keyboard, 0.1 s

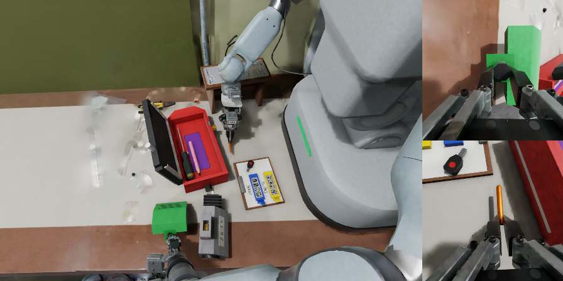R 66 875 561, -1 84 -54, -100 -6 -7, 7. L -144 834 167, -31 73 61, -6 -65 75, 20. Camera 911, -1 84 54, 100 1 0

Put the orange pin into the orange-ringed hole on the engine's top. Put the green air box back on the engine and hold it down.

R> x7 L> x20
